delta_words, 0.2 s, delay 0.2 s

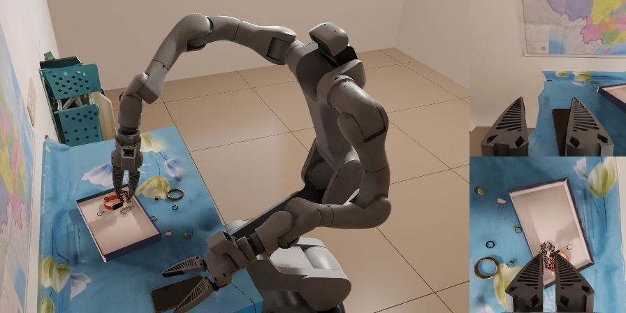R -376 990 1223, -17 98 -11, -96 -19 -20, 30. L -164 965 785, -87 38 -31, -33 0 94, 119. Base. Camera 1060, 0 56 83, 100 0 0

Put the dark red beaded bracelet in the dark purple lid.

R left 14 near 18 tipnear 1 cw 2 tipleft 1 close 4 L right 0 tipaway 0 B500500500
